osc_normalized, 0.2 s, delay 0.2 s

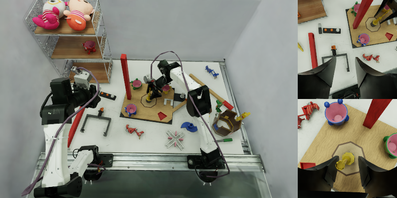R 381 10 90, -31 76 -57, 93 38 -1, 45. L 234 273 293, 76 -31 -57, -31 -95 11, 45. Camera -160 31 953, 51 -2 -86, 1 -100 3

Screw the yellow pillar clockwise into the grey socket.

[-0.002, -0.001, 0.005, 0.000, 0.000, 0.000, -0.07, 0.000, 0.000, 0.000, 0.000, 0.000, 0.000, -0.05]
